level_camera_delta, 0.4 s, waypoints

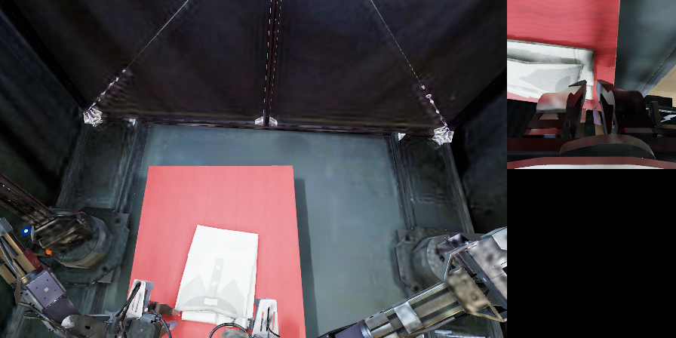R -33 734 -21, -64 74 20, -12 16 -98, 11. L -166 732 -1, 67 74 3, 13 -15 98, 10. Camera 848, 1 89 45, 100 -1 0

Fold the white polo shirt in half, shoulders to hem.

R498504502499501501513 L503504502500500500514
